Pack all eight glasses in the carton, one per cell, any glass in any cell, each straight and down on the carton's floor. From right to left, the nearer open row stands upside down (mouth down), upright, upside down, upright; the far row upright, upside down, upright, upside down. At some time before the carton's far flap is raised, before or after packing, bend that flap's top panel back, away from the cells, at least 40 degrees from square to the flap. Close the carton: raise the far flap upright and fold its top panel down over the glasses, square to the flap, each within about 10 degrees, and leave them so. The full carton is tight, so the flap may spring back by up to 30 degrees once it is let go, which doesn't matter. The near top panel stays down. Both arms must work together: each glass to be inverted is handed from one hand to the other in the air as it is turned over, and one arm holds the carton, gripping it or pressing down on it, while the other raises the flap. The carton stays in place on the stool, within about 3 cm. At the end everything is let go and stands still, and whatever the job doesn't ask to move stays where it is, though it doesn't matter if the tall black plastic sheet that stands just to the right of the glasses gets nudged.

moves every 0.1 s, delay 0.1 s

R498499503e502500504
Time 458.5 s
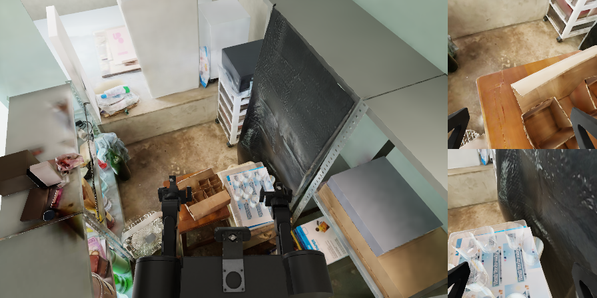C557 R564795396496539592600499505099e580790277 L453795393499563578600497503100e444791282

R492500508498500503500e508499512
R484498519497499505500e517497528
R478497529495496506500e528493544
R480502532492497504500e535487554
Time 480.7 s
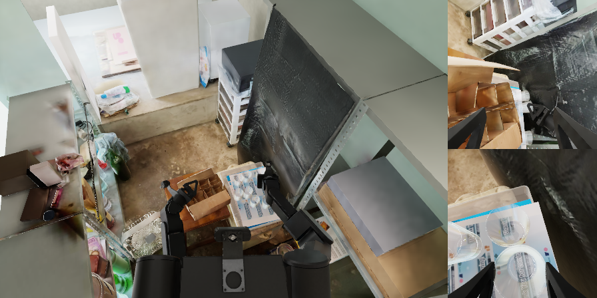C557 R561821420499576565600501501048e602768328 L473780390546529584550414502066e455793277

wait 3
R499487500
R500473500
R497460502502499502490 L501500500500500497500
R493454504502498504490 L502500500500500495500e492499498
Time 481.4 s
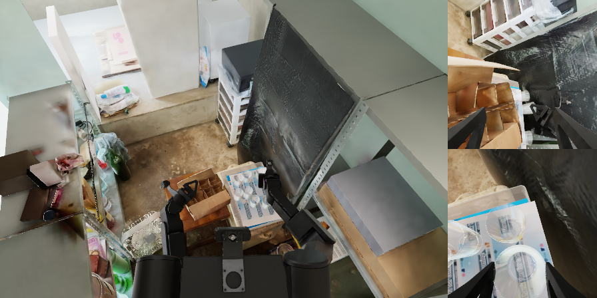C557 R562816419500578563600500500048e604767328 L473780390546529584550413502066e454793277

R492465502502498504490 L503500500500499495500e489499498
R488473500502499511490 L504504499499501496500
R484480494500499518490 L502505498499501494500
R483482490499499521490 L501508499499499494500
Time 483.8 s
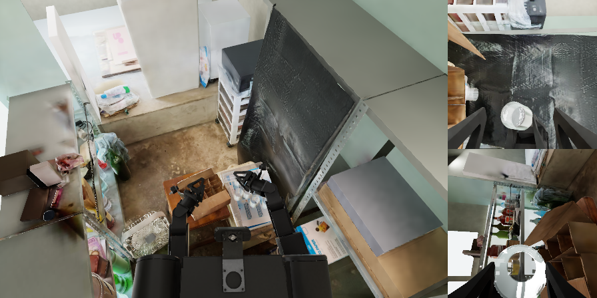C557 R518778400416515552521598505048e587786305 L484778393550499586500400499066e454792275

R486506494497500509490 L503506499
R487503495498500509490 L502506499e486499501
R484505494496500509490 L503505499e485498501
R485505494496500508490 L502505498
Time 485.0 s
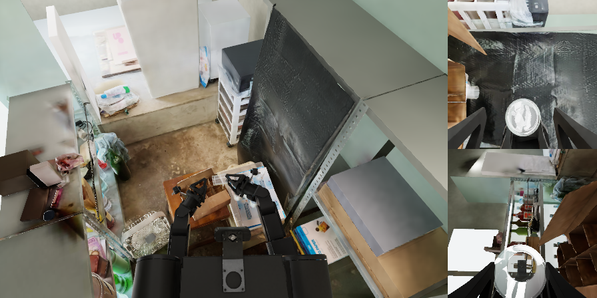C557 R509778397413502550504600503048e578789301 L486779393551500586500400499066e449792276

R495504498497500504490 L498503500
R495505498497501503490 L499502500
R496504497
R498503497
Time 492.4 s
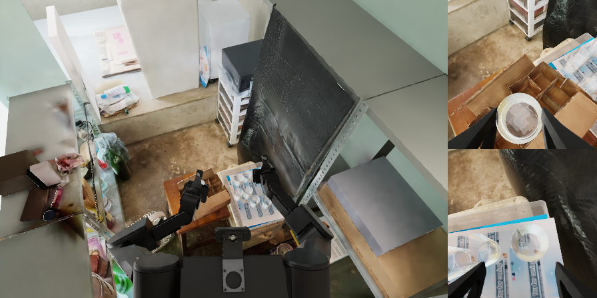C557 R556816425492577563599502511067e602766332 L480777389513565575596510474042e408762322

R499506505 L486508502501501513490
R497498504 L489511499501502516490
R499495504 L490510500500501512490
R499495504 L495509500499500505490
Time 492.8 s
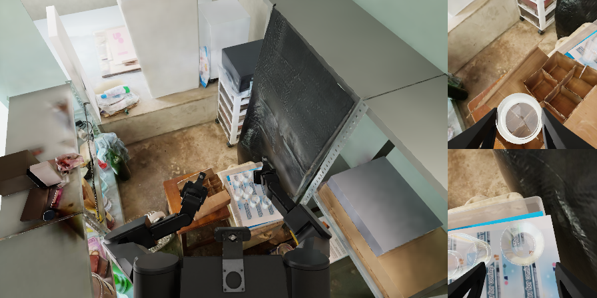C557 R557820426493578563599501510067e601766333 L477779389504565576592528472042e406759324

R499495504 L498509500
R499495504 L499510499
R500496504 L502511498
R500497502 L502511497
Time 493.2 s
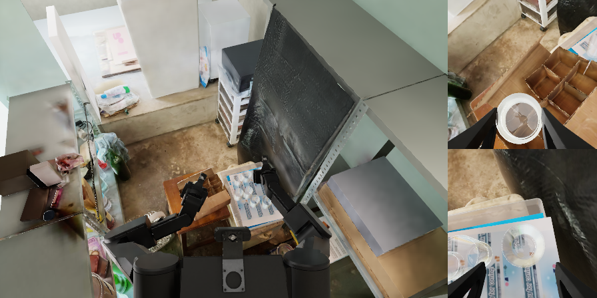C557 R557819426493577563599500511067e601766333 L476781389502565576591530472042e406759325

L504513496
L505512495
L504510496
L502507497
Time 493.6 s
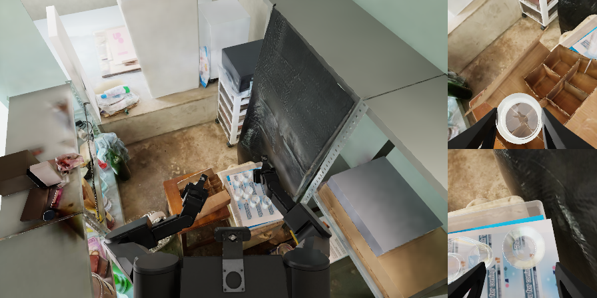C557 R557818427493577563599500511067e601765333 L477783389501565576591531472042e407760325

L501507498
L502507497
L501507497
L502505498
L501503499
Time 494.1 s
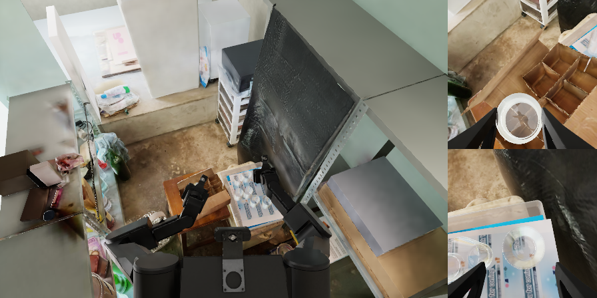C557 R557818427493577563599500511067e601765333 L477784388501566576591531472042e407760324

hold
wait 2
R501503503 L504505498500500501490
R500505507 L507510496499501502490
R500507509 L510513495
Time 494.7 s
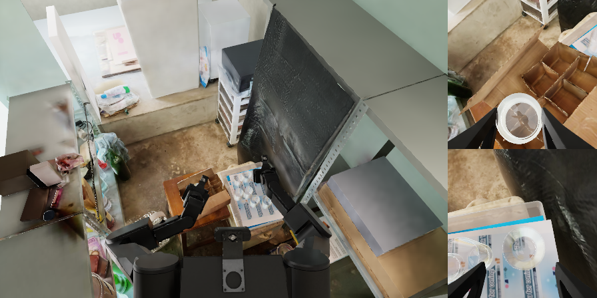C557 R557818427493577564599500511067e600765334 L478785388501566576591531472042e408761324

R497509509 L508513496499501503490
R495511507 L507510496
R497512505 L507508496
R497512505 L506506494
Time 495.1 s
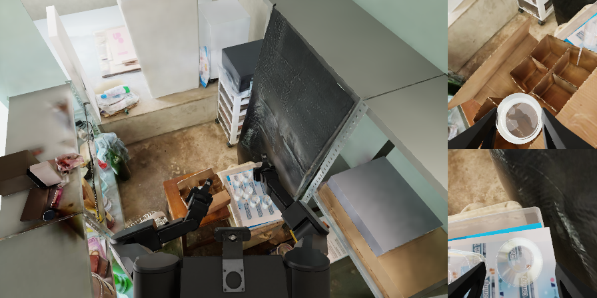C557 R557821431494576564599499511067e598765336 L481789386500566575589533470042e411763324

R496511506 L505505494
R495508505 L507503498
R495506503 L509501502
R496505501 L509501504
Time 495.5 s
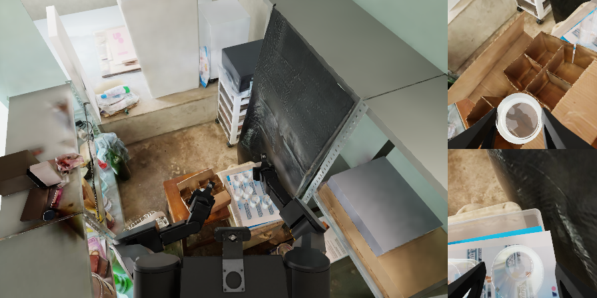C557 R557823433494576564599498511067e596764338 L483791385500567574589533470042e413765324

R496504499 L508500506
R495503499 L504502504
R494502499 L502504502
R494502499 L501502501
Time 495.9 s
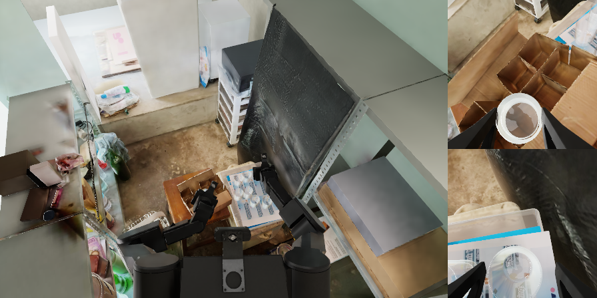C557 R558824433494577564599498511067e596764338 L486793385500567574589533470042e416767325

R496501500 L497502502501496497490
R498501500 L495503502501493494490
L496503502501495496490
L496502503501494496490
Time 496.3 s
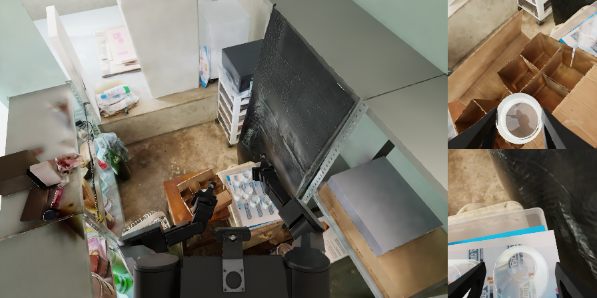C557 R556824433494577563599499511067e595765338 L485794386499566575592530475042e417768323

L495502503501492494490
L497502502501495496490
L498501501
L498499502
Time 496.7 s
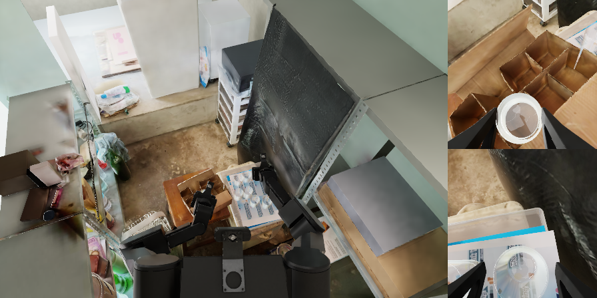C557 R556824433494577563599499511067e595764338 L484796386497566575595525482042e418770321

L498498502
L498498502
L498498502
L498498502
L499499502
L499499501
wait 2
L498502500500495497490
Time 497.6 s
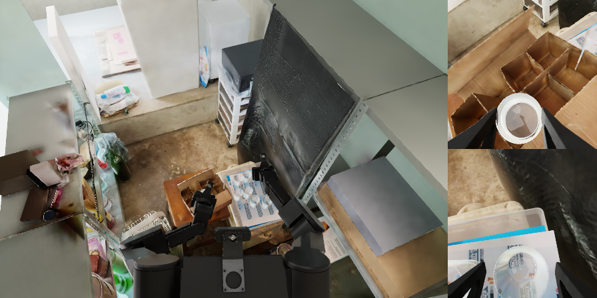C557 R556824433494577563599499511067e595764338 L484795386497565576595525482042e418771321

L496505500500491494490
L498508499500490492490
L498510498499491492490
L497509498499491492490
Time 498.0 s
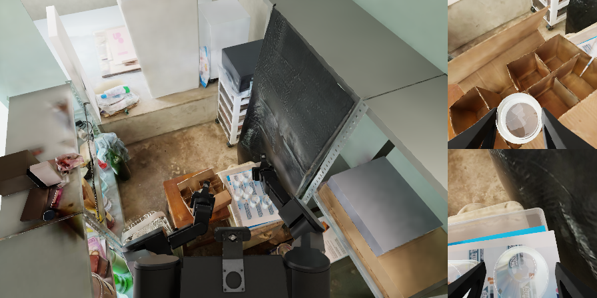C557 R556824433494577563599499511067e595764338 L482796387494564576598517494042e421773319

L496509499499490492490
L498509498499490492490
L498509498499490492490
L500510498499494495490
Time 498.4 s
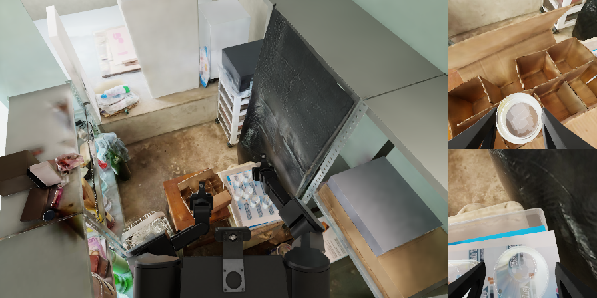C557 R556824433494577563599499511067e595764338 L480799387490565576600506508042e424777315

L501511498
R500500500500500500472 L502509498
R500500499500500500472 L502505498
R500500499500500500484 L503502499
